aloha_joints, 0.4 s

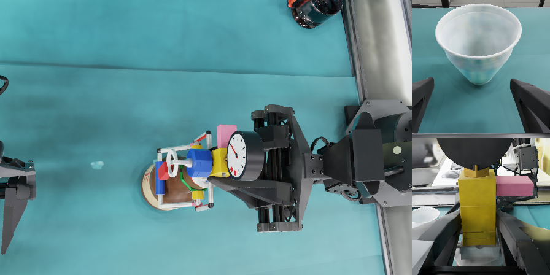R joints 10 3 52 18 -62 -10, -42 -19 212, 7 99 10, 100 -7 -1, 26. L joints 22 15 55 117 -78 -17, -108 246 57, -94 1 -34, 2 100 -2, 67. Camera -114 199 696, 19 -38 -90, -9 -92 37
[0.389, 0.269, 0.952, 2.045, -1.365, -0.301, 0.99, 0.182, 0.050, 0.899, 0.316, -1.080, -0.182, 0.38]

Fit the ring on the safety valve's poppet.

[0.327, 0.297, 0.982, 1.976, -1.333, -0.284, 1.00, 0.182, 0.050, 0.899, 0.316, -1.080, -0.182, 0.00]
